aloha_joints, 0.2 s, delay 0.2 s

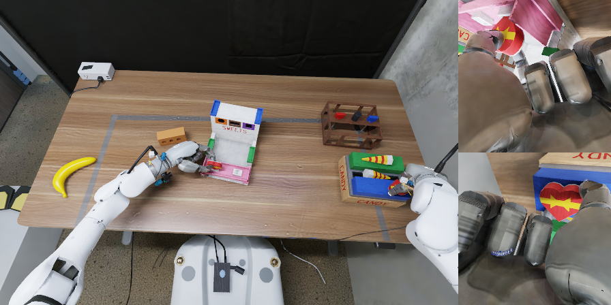R joints -83 -67 13 -123 -45 -54 54, 417 -536 114, -21 -16 -96, -62 78 1, 45, tips -67 -138 231, -65 -195 232, -28 -145 132, -7 -147 129, 13 -153 122. L joints 39 37 35 -68 11 -37 -12, 524 58 59, -14 -70 -70, 98 -21 1, 13, tips -63 156 215, -64 178 217, -33 152 123, -12 153 120, 8 159 113. Camera 157 1 848, 46 0 -89, 1 -100 0
[0.675, 0.650, 0.603, -1.182, 0.197, -0.641, -0.203, 0.14, -0.063, 0.156, 0.215, -0.064, 0.178, 0.217, -0.033, 0.152, 0.123, -0.012, 0.153, 0.120, 0.008, 0.159, 0.113, -1.448, -1.175, 0.222, -2.139, -0.786, -0.941, 0.950, 0.48, -0.067, -0.138, 0.231, -0.065, -0.195, 0.232, -0.028, -0.145, 0.132, -0.007, -0.147, 0.129, 0.013, -0.153, 0.122]

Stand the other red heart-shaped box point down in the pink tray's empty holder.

[0.674, 0.649, 0.606, -1.179, 0.197, -0.643, -0.201, 0.33, -0.066, 0.149, 0.218, -0.067, 0.185, 0.219, -0.033, 0.152, 0.123, -0.012, 0.153, 0.120, 0.008, 0.159, 0.113, -1.494, -1.202, 0.298, -2.173, -0.802, -0.931, 0.983, 0.34, -0.067, -0.138, 0.231, -0.065, -0.195, 0.232, -0.028, -0.145, 0.132, -0.007, -0.147, 0.129, 0.013, -0.153, 0.122]
